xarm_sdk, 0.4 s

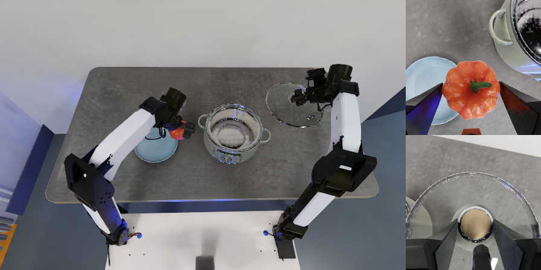R 467 -389 233, 60 16 -78, 24 -97 -1, 46. L 361 90 176, 34 -15 -93, -43 -90 -1, 76. Camera -82 18 876, 51 -3 -86, -2 -100 2
right.set_servo_cartesian([466.6, -389.5, 232.8, -179.3, -38.7, 13.4])
right.set_gripper_position(440)
left.set_servo_cartesian([360.8, 90.1, 176.1, -179.5, -21.8, -25.7])
left.set_gripper_position(736)

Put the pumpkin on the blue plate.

right.set_servo_cartesian([466.5, -389.4, 232.9, -179.4, -38.7, 13.5])
right.set_gripper_position(0)
left.set_servo_cartesian([360.2, 141.2, 145.4, -179.5, -23.2, -19.4])
left.set_gripper_position(341)
